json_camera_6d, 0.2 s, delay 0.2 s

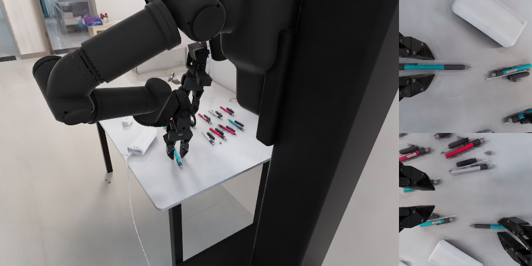R -53 -80 1106, -15 86 49, -94 3 -35, 29. L -82 77 994, -10 67 74, 95 -15 27, 29. Camera 617, 1 -84 -54
{"right": {"position": [-0.053, -0.080, 1.106], "rotation": [0.311, 0.515, -0.798, -0.938, 0.030, -0.346], "gripper": 0.029}, "left": {"position": [-0.082, 0.077, 0.994], "rotation": [-0.291, -0.728, 0.620, 0.951, -0.151, 0.269], "gripper": 0.029}}

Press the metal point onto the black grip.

{"right": {"position": [-0.053, -0.080, 1.106], "rotation": [0.310, 0.516, -0.798, -0.938, 0.029, -0.345], "gripper": 0.030}, "left": {"position": [-0.082, 0.056, 0.981], "rotation": [-0.291, -0.729, 0.619, 0.951, -0.152, 0.269], "gripper": 0.030}}
